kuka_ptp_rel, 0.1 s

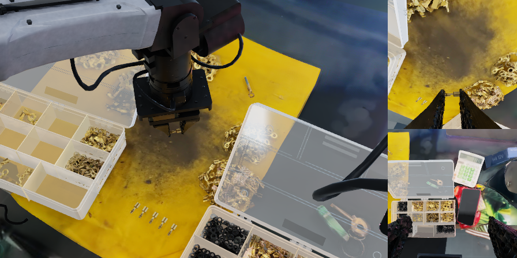R joints -14 78 99 -83 -7 -13, 281 -276 306, 47 1 -88, 1 -100 0, 94. L joints -22 117 95 -69 1 -64, 358 83 79, -1 -1 -100, 66 -75 0, 20. Camera 18 -161 739, 45 28 -85, 52 -86 -1

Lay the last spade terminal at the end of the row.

L: PTP_REL {A1 -0.40, A2 -2.49, A3 -3.43, A4 0.78, A5 0.04, A6 -2.90}
L: GRIP(15.7)
